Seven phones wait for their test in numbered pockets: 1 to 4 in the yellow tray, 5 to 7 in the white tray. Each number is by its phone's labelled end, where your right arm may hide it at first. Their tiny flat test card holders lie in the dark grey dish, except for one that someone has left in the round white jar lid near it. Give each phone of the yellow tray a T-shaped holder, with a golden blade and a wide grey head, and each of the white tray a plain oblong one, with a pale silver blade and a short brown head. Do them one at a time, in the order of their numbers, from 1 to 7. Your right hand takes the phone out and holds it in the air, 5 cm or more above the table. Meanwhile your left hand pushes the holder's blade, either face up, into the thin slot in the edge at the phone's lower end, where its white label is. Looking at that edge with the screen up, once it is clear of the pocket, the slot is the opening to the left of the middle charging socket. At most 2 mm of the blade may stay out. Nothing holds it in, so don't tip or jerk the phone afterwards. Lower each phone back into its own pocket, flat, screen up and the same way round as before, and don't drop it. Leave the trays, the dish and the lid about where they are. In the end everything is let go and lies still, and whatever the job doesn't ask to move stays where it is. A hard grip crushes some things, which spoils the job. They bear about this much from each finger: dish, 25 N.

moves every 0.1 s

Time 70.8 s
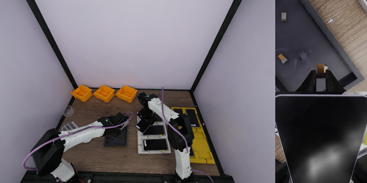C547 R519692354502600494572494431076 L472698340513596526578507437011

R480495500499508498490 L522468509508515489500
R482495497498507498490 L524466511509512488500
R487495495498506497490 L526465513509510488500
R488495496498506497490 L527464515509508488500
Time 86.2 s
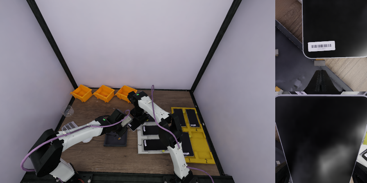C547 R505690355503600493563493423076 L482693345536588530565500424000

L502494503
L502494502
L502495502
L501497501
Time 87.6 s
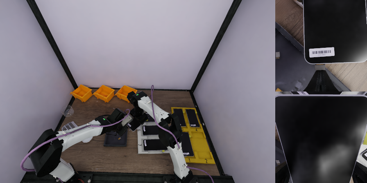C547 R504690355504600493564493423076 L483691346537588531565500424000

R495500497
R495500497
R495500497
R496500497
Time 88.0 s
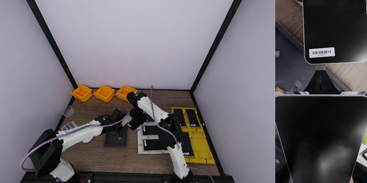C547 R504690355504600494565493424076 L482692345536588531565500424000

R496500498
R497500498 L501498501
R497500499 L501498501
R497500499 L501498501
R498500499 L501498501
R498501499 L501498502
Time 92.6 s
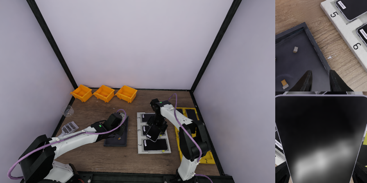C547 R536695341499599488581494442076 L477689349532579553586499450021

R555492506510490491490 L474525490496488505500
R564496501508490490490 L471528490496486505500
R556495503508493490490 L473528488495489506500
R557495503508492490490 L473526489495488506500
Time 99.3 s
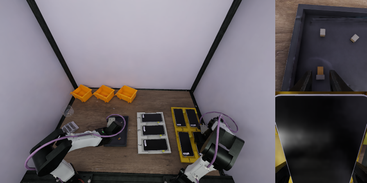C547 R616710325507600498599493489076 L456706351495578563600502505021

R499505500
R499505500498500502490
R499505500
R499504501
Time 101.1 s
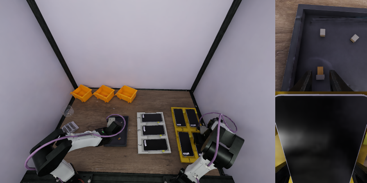C547 R615712324505600496599495489076 L456706351495578563600502505021

R500500501500500501513 L502503500499501501500
R500488501500500500512 L502505499
R500475501 L502506499
R497466507 L501508498498501502500
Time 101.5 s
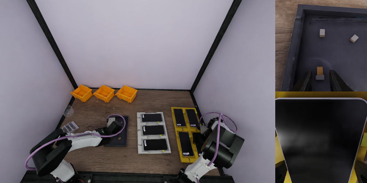C547 R616711325505600496599495489087 L456706351495578563600502505021

R494459513 L501509498498501502500
R486465523 L500511497497501503500
R478474530 L500511497497501503500
R475483531 L500511497497501503500
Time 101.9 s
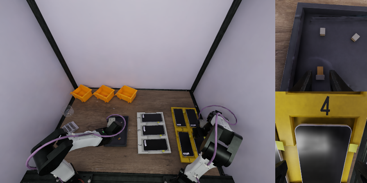C547 R614703334507600498599493491087 L456707351495578562600503505021

R475490532499502501500 L500510497497501503500
R477494533498504502500 L500509498498501502500
R477493536499504501500 L500509498498501502500
R484491526500504501500 L501508498498501502500
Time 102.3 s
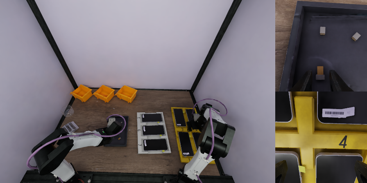C547 R608704346506600498599494492087 L456708351495578562600503505021

R483491526500504500500 L500509497498501503500
R482490527500504501500 L500509497497501503500
R480490536500503500500 L500509497497501503500
R482491528 L500509498498500503500
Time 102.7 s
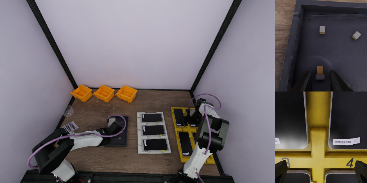C547 R603704356506600499599493491087 L456708350495579561600503504021

R480492526 L500508498498500503500
R481491525499503501500 L500507498498500502500
R480490533499503500500 L500503500
R479491536
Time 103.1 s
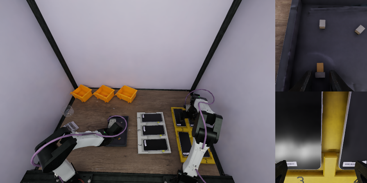C547 R599704367507600500599493490087 L456711349493580560600505504021

R478492530 L499500501
R481492522 L499500501
R487491513498503500500 L499501501
R491495507498503500500
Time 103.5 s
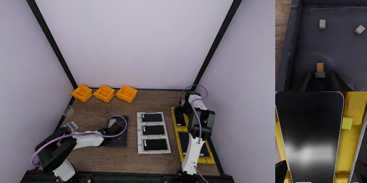C547 R594705376506600500599494490087 L456711349493580560600505504021

R493498503 L500501500499500501500
R494500502
R494500502
R494498504 L499502500
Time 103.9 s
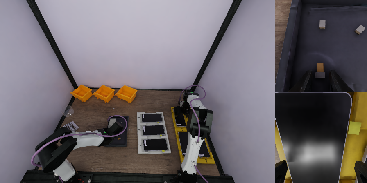C547 R593708376506600498599494489087 L456711349493580560600506504021

R495497503
R497497503
R497498502
R498497502
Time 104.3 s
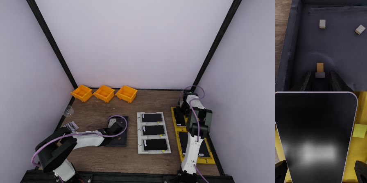C547 R592709377506600497599494489087 L456711349493580560600506504021

R498497502
R498497502
R498496502
R498496502
R498497502
R498497502
R498497502
R497497502 L500501500500500500495
R495497502 L500501500500500500495
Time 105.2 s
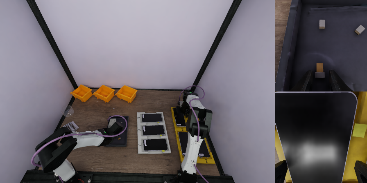C547 R592709377506600497599494488087 L456711350493580560600506504021

R495497503 L500501499500500501494
R494497504 L499501499500500501494
R494498504 L499501499500500501495
R495500504 L497501499500500501495
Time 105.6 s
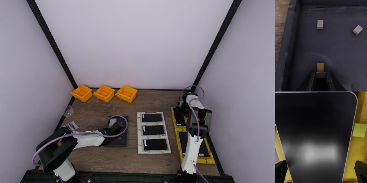C547 R592709377507600497599493488087 L457711350493580560600506503012

R495503504500499501500 L498501498500500500495
R495505504 L498501498499500500495
R494507504 L498502498499500500495
R495508504 L499502498499500500507
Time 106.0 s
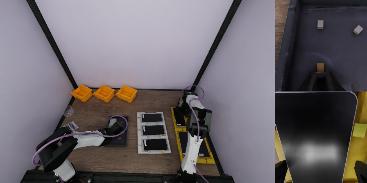C547 R592709377507600496599493488087 L457711350493580560600506503011

R495509504499499501500 L499501498
R495510504 L499502498
R495509504 L499501498
R495509504 L499501498
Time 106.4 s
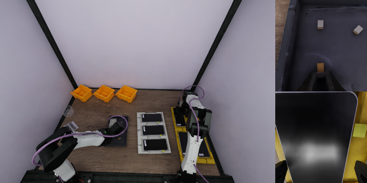C547 R592709377507600496599493488087 L457711350493580560600506504011

R495509504 L499501498
R495510504 L499501498
R495509504 L499501498
R495509504 L499501498
R495509504 L499501498
R495509504 L499501498
R494509504 L499501498
R495509504 L499501499
R495509504 L499501499
R495509504 L499501499
R495509504 L499501499
R495510504 L499501498
R495509504 L499501499
R495509504 L499501499
R495509504 L499501499
R495509504 L499501499
R495510504
R495510504
R495509504
R495509504
R495509504
R495509504
R495509504
R495510504
R495509504
R495509504
R495509504
R495509504
R495509504
R495509504
R495509504
R495509504
R495509504
R495509504
R495510504
R495510504
R495509504
R495509504
R495509504
R495509504
R495509504
R495509504
R495509504
R495509504
R495509504
R495509504
R495509504
R495509504
R495509504
R495509504
R495509504
R495509504
R495509504
R495509504
R495509504
R495509504
R495509504
R495505504
R495500504501499501500
R495498504
R495496504503499501500
R495495504
R495495504
R495495504
R495495504
R495495504
R495495504
R495495504
R495495504
R495495504
R495495504
R495495504
R495495504
R495491504503499500500
R495487504504499500500
R495485504505499500500
R497483500503499500500
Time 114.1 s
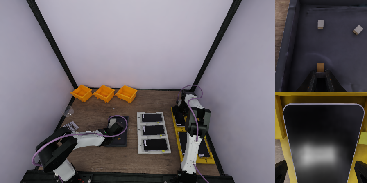C547 R590710379507600499599493490087 L457711350493580560600505504011

R501483496
R504482495
R504483495
R504483495
R504483495
R504483495
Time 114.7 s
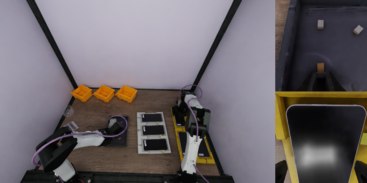C547 R590709379507600500599493490087 L457711350493580560600505504011

R503484495
R502489494
R501496494
R502503495
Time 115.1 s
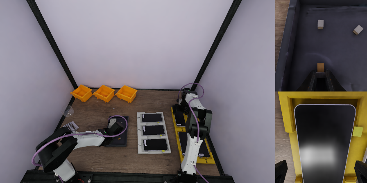C547 R589704379507600502599493490087 L457711350493580560600505504011

R502505496
R502505498
R502505499
R501504500
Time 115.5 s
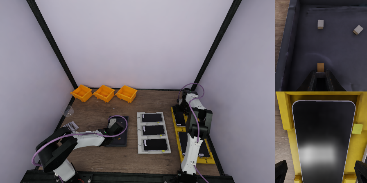C547 R590704378507600501599493489087 L457711350493580560600505504011

R500504500
R500504500
R500504500
R500504500
R500504500
R500504500
R500504500
R500504500
R500504500
R500503500
hold
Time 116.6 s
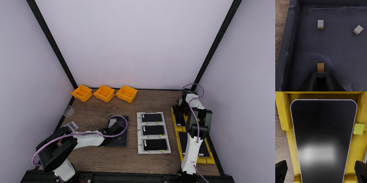C547 R590705378507600500599493489087 L457711350493580560600505504011

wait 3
R501500500
R502500499
R502500500
R503500500
R502505501499501500500
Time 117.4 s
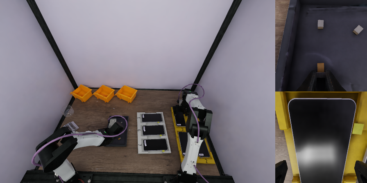C547 R590705378507600500599493489087 L457711350493580560600505504011

R501509501498501501500
R501510501
R501510502498500500500
R501506503
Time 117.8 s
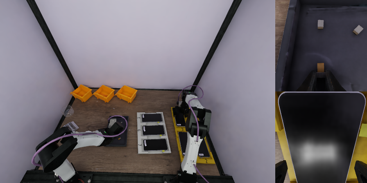C547 R590709377506600496599494489087 L457711350493580560600505504011

R501501504
R501501505501500500500
R501503504
R500504504499500500500
